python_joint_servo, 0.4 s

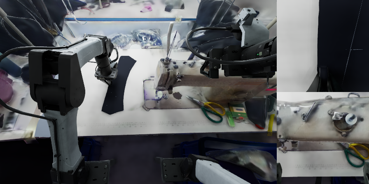R joints -12 76 97 -85 -6 -10, 269 -250 306, 45 1 -89, 0 -100 -1, 98. L joints -9 134 107 -70 2 1, 414 136 17, -12 -1 -99, -18 -98 3, 9. Camera 64 -1 561, 47 -3 -88, -3 -100 2
right.servo_j([-0.209, 1.334, 1.700, -1.478, -0.100, -0.177])
right.gripper.move(0.098)
left.servo_j([-0.161, 2.335, 1.873, -1.226, 0.030, 0.021])
left.gripper.move(0.009)

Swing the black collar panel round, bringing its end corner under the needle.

left.servo_j([-0.134, 2.356, 1.965, -1.268, 0.056, -0.341])
left.gripper.move(0.003)
